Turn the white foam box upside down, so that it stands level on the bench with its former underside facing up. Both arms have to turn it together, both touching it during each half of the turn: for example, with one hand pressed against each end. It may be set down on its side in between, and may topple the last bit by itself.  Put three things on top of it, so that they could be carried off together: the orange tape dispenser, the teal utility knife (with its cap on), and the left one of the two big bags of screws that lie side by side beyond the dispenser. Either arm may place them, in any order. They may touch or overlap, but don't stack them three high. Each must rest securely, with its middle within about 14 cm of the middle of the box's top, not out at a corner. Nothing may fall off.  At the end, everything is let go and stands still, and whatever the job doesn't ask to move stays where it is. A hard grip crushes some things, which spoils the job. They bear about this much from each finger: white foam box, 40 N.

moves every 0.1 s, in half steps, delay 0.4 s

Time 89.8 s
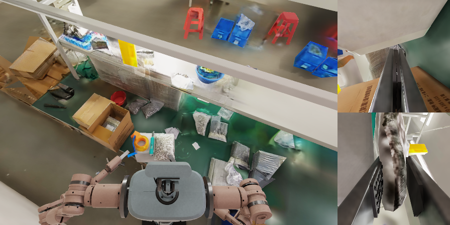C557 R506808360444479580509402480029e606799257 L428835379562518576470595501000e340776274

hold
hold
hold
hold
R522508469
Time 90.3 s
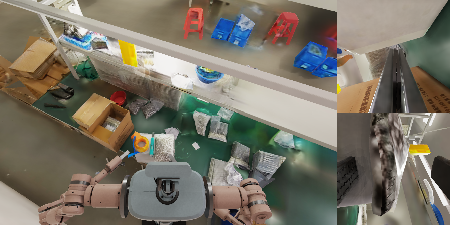C557 R506809360443480580509402482081e608798255 L428835379562518576470595501000e340776274

R543514440
R547520432
R545518436
R526512463
R507506488
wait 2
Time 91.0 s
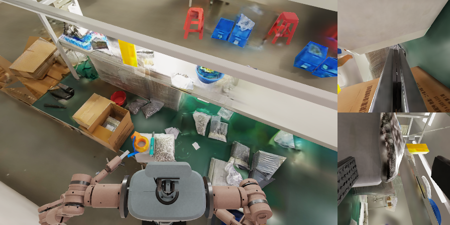C557 R513812349443480580509402482081e612796250 L428835379562518576470595501000e340776274

hold
hold
hold
hold
hold
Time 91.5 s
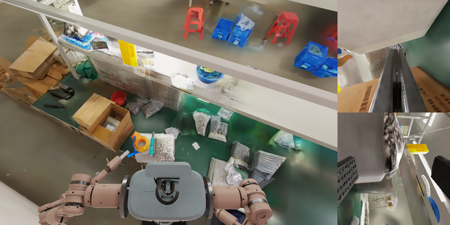C557 R516813345443481580509402482081e615794248 L428835379562518576470595501000e340776274

hold
hold
hold
hold
hold
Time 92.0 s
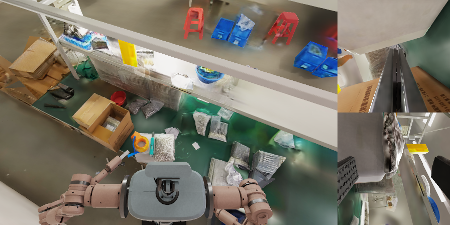C557 R516813345443480580509402482081e615794248 L428835379562518576470595501000e340776274

done
